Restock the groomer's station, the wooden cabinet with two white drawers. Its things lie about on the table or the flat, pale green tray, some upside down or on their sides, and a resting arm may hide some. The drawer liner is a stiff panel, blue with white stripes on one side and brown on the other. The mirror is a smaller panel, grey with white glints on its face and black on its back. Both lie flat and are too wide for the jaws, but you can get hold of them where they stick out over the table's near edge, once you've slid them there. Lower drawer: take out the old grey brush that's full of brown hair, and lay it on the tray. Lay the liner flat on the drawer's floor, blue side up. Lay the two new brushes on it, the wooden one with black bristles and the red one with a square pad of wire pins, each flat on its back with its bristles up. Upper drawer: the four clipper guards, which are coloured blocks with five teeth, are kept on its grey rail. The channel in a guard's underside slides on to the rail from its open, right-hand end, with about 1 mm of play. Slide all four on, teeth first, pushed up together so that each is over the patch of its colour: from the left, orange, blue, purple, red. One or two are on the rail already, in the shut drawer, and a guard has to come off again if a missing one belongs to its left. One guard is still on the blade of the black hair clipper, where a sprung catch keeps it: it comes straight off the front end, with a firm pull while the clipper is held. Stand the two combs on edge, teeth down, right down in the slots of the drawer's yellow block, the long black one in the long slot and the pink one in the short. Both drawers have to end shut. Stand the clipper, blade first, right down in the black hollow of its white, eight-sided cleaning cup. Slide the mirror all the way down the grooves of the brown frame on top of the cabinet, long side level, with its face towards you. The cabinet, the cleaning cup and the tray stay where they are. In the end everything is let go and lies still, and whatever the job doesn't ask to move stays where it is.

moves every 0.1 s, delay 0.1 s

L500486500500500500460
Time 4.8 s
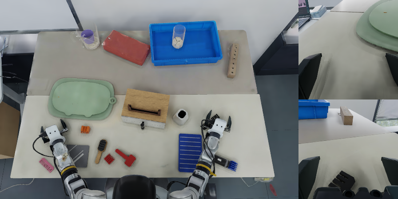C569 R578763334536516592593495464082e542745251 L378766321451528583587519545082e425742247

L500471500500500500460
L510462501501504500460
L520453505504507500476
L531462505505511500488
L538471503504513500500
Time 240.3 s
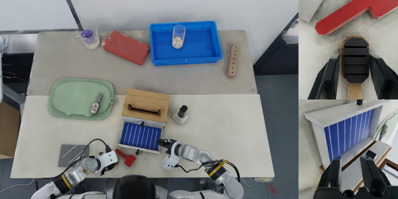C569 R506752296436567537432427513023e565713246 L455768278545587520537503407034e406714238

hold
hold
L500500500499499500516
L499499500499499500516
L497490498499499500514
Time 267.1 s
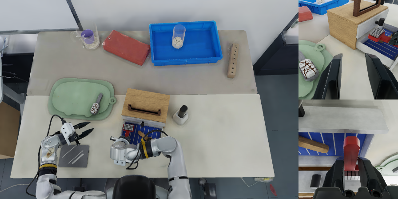C569 R472756302508587548402500518016e513711284 L433739312582524552553500415028e407718245

R500497503e498492501 L496503501
R500497503 L496503500
R500498502 L496503501
R499498502 L497503501
R499498502 L498502500
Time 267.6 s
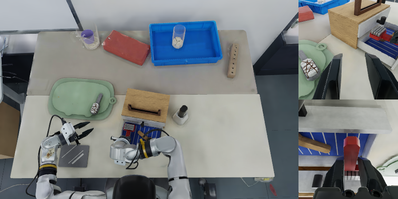C569 R473756302510587548402501518016e512709284 L433739312581525553554501416028e407718244

R499498501 L499501500
R499499500
hold
hold
hold
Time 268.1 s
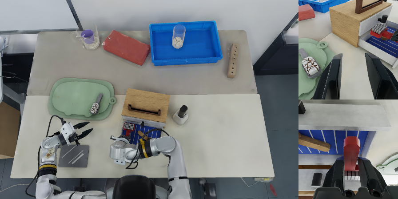C569 R472756302509587549402500519016e512709284 L432740312581526553555501416028e407718244

R501503504
R502506507499501500490
R503513507
R503518505e497497500
R502514503e496493500
R502513501
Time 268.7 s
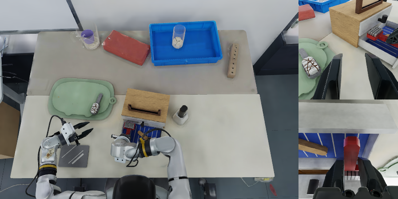C569 R472759305509587548402500519016e512709284 L432740312581526553555501416028e407718244

R503514500
R501513500
R502511500e496498499
R501508500e495495500
R503509500
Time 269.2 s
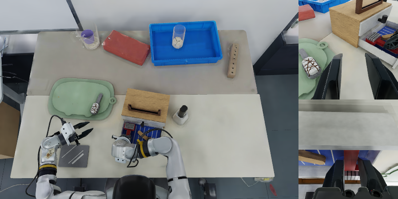C569 R472764305509587548402500519016e511709284 L432740312581526553555501416028e407718244

R502510499
R502509500
R502507500
R502504501
R501502501
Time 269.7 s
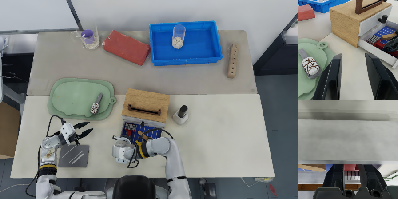C569 R473766305509587548402500519016e509709283 L432740312581526553555501416028e407718244

R501502500
R501502499
R501502499
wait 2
R501499499500500500514 L497503498497498502532
R501496499500500500512 L493506497494496504532
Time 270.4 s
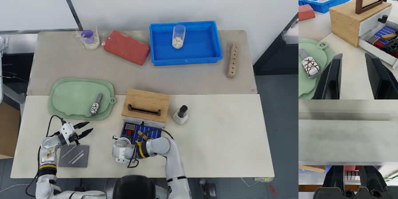C569 R473767305510587548402500520016e510708283 L432740312580526553555501416034e407718244

R500485496499500500510 L492509495491495504519
R500474495 L492509496491494503500
R503470495498502507500 L492508496491494503500
R507473495497504512500e523478504 L491508496491494504500
R510478495495505518500e532482503 L491509496491494504500
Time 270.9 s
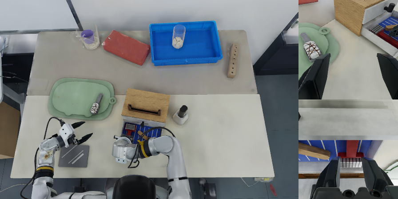C569 R474759304508588547402497521027e513705284 L428743310574539555561496421059e406714242

R510482494493506520500 L491509495491493503500
R511486493491507521500 L492509495491493503500
R507486490491506521500 L492509495491493503500
R506486489492506521500 L492508496492493504500
R505486489492507521500 L492508496491493504500
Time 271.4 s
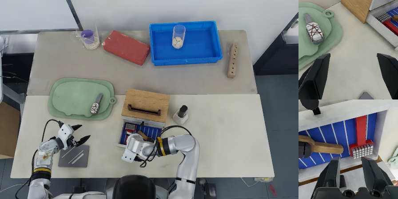C569 R481754302488592537410474535027e530702284 L425747308566551556568491427059e405709240

R504487488492507520500 L492508496491493504500
R504487487491507520500 L492509496491493503500
R504489486491508520500 L492510495490493504500
R505490486491508520500 L492509495490493504500
R504490485491508519500 L492510494490493504500
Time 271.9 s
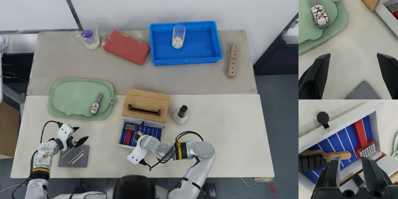C569 R485751296466590526426457552027e544706278 L422749307557562555575489435059e405705240

R504490486491508519500 L492511494490493503500
R503491485491508519500 L492511494489493504500
R504492485491509519500 L492511494489493504500
R504493484491509519500 L492510494490493504500
R504494484490509518500 L492510494490493504500
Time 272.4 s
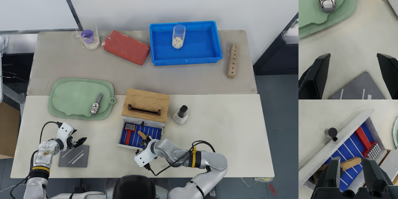C569 R488750290447582520449450570027e555711268 L419752306548572551581486443059e405702241

R503495484490509518500 L492509494490493505500
R503495484490509518500 L492509494489493505500
R504496484490510518500 L492510493489493505500
R504497485491510517500 L492510493489493504500
R503498485490510517500 L492510493489493504500
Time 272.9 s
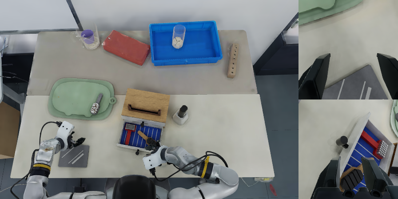C569 R492751283431570518475454585027e563711255 L417754305538581545587486452059e405701243

R503498485490510517500 L492510493489493504500
R504499486490512517500 L492511493489493505500
R505500487490513516500 L491511492489492506500
R504501487490513516500 L491511492489492506500
R505503487489514516500 L491510492489493505500
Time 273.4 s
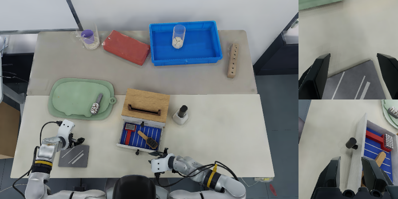C569 R494752278421558522499463593027e566708245 L415756304531587538591485461059e405702245

R505505488489515515500 L493510492489493505500
R506505489490516515500 L491510492488493506500
R505505491490517514500 L491509492488493506500
R506506492491517513500 L491509492488493506500
R505506493492518512500 L491510491488492506500
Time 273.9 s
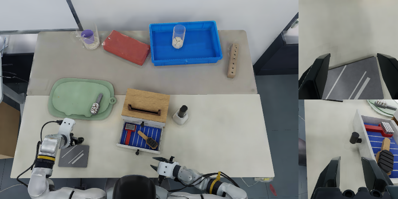C569 R497755274417543536531481593027e567708239 L413758303520594528595488472059e406704250

R505507494493518512500 L492509491489492506500
R504506496494519510500 L492508492489493506500
R504506498495520509500 L493507492489493506500
R503505500496521508500 L493507492489493506500
R503505501498521508500 L492507491489493506500
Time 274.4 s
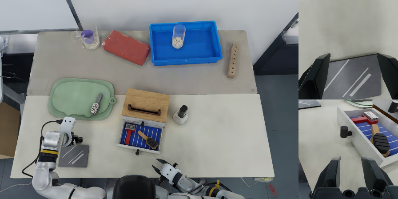C569 R499758274426535557559495580027e566713235 L412759302511598517598492483059e408706255

R502504503500520506500 L493506493490494506500
R502504503501518505500 L494506493490494506500
R501503501500513503500e493516485 L495506493492495504500e505495510
R501503500501512503500e492516484 L495505494492496504500e505493510
R501501504503513503500 L497505493492496503500
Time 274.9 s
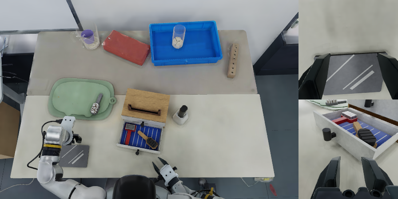C569 R500760277442528576580499561027e564722230 L409760302503600507600498491059e411707260

R500500505504513503500 L498507493491496503500
R500501500501508502500 L499506493493497502500
R499500496 L498504495496498502500
R498499495 L498503496
R497499494 L500502498
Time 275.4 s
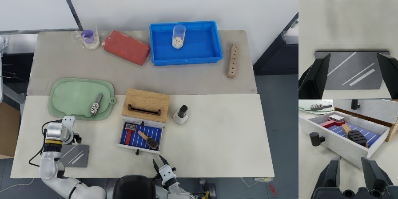C569 R501760280453523585587498549027e561728227 L409761300499600501600501496059e412706263

R497499494 L502502498
R497498494 L501502498
R497498495 L500501498
R497498497
R499500498
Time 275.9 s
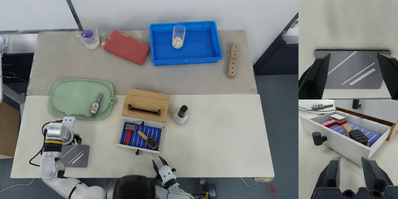C569 R500760279452524585587500549027e561727226 L409762300500600500600500496059e412707263

hold
hold
hold
hold
R499503509500500500482
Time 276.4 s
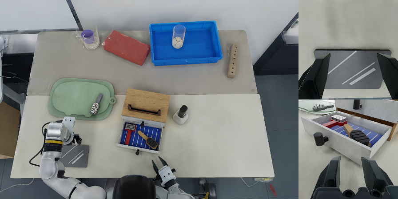C569 R500760279452524584587500549027e561728227 L409762300499600499600501496059e412707263

R497504518499500500482
R499505527499500500489
R503505531
R506503534
R508501536
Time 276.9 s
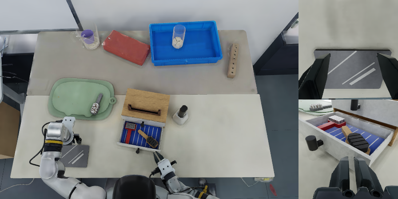C569 R499761287450524584586500551006e560730231 L409762300499600499600501496059e412706263

R509500537
R509500538
R509500537
R509500534
R509499529
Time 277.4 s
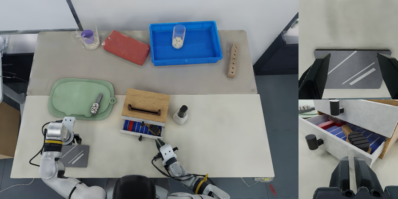C569 R501762302450525583586500551006e559732238 L409762300499600499600501496059e412706263

R508498525
R507497521
R506496519
R505495517
R505495515
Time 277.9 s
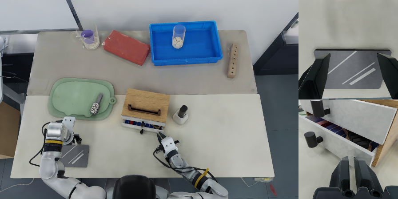C569 R503763309450526583586500551006e558732242 L409762300499600499600501496059e412706263

R505494514
R505494515
R505493516
R504494514
R504493510
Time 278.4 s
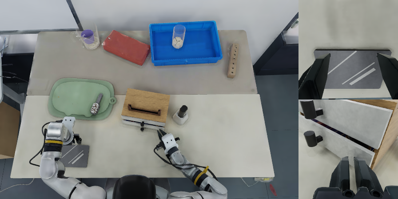C569 R504763312450526583586500551006e558733244 L409762300499600499600501496059e412706263

R503493508
R503492508
R503492508
R503492508
R503493507
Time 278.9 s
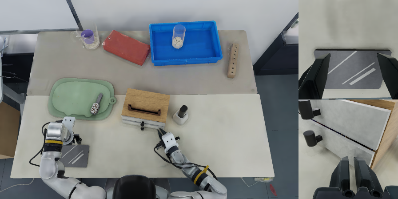C569 R504763313451526583586500551006e557733245 L409762300499600499600501496059e412706263

R502495505
R501497502
hold
hold
R501496493 L500511501
R502494485 L500521501
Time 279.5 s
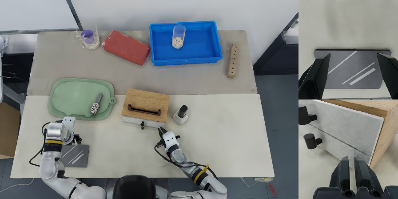C569 R504762314452525584587500550006e557733245 L409762300499600499600501496059e412706263

R501493478 L499523501
R500494475 L497518500
R498495483 L497510498
R497497491 L497506495
R497500496 L498502489e493493490
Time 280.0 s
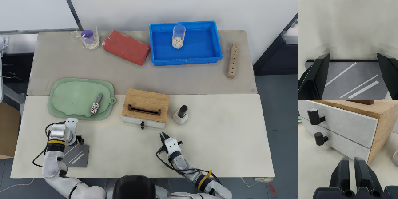C569 R506759307453524585587501549006e561729240 L409769300500600499600500496059e413710263

R498502496 L498501483e490490484
R499502497 L500503476
R499503497 L504503477
R499503497 L503501477
R499502497 L503501475
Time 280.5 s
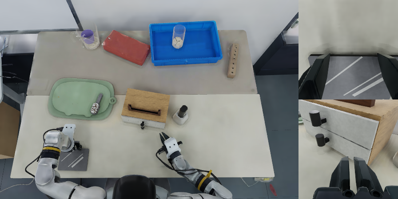C569 R506758307452524585587501549006e561729240 L408769293498600501600502496059e409707257

R499502498 L503501478
R499501499 L503501481
L503502485
L502501490
L501501491
